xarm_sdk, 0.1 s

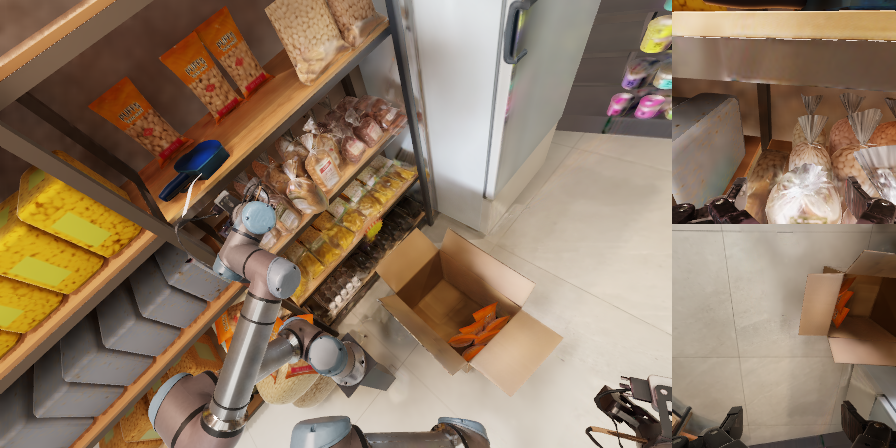R 369 -317 1105, 48 -1 -88, -1 100 -2, 88. L 123 675 1225, -16 87 -47, 98 18 0, 88. Camera 165 -101 1802, 18 60 -78, 67 -65 -35
right.set_servo_cartesian([369.5, -316.5, 1105.3, -178.6, 28.8, -178.7])
right.set_gripper_position(850)
left.set_servo_cartesian([122.7, 675.2, 1224.8, 179.7, -61.7, 100.6])
left.set_gripper_position(850)

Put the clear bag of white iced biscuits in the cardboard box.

left.set_servo_cartesian([130.7, 695.7, 1205.5, 179.8, -59.6, 100.8])
